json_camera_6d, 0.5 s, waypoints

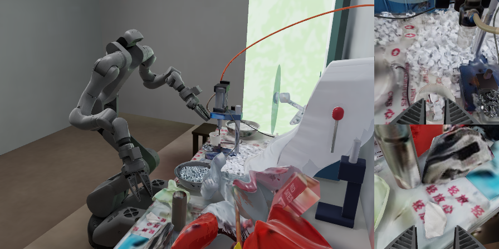R -184 309 1455, 39 89 -26, -83 21 -52, 46. L 128 -39 2141, 64 76 -8, -45 29 -84, 23. Camera 877, 0 -94 -34
{"right": {"position": [-0.184, 0.309, 1.455], "rotation": [0.406, -0.414, -0.815, -0.828, 0.210, -0.519], "gripper": 0.046}, "left": {"position": [0.128, -0.039, 2.141], "rotation": [0.617, -0.579, -0.534, -0.452, 0.295, -0.842], "gripper": 0.023}}

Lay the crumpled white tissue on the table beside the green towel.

{"right": {"position": [-0.182, 0.308, 1.456], "rotation": [0.404, -0.414, -0.816, -0.827, 0.215, -0.519], "gripper": 0.047}, "left": {"position": [0.128, -0.039, 2.141], "rotation": [0.616, -0.579, -0.534, -0.451, 0.296, -0.842], "gripper": 0.023}}
